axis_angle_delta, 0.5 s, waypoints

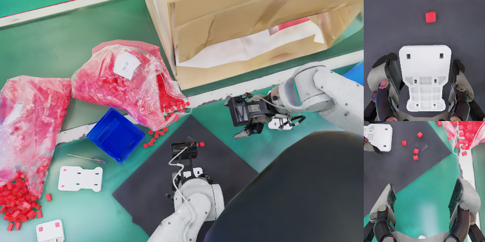R 305 -239 115, 37 62 -69, 86 -52 0, 87. L 272 -58 21, 29 -19 -94, -58 -82 -1, 73. Camera 201 43 1024, 21 -19 -96, -67 -74 0

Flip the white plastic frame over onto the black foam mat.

right position: 0.0 0.0 0.0; gripper: 8.8
left position: -0.1 0.0 -0.7; rotation: -0.79 0.61 0.04 0.2; gripper: 5.5
